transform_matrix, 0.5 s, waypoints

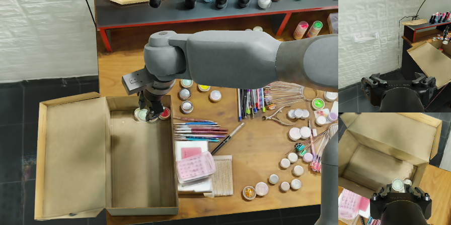R 456 64 140, -7 23 -97, 97 26 0, 34. L 296 595 266, 72 -37 -59, -46 -89 -1, 102. Camera 94 63 1201, 32 -6 -95, -18 -98 0
right matrix: -0.254 0.965 -0.065 0.456 0.937 0.262 0.232 0.064 0.241 -0.002 -0.970 0.140; gripper: 0.034
left matrix: 0.517 -0.463 0.720 0.296 -0.277 -0.886 -0.371 0.595 0.810 -0.007 -0.586 0.266; gripper: 0.102

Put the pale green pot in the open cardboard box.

right matrix: -0.275 0.959 -0.065 0.451 0.931 0.282 0.233 0.110 0.242 0.003 -0.970 0.081; gripper: 0.027
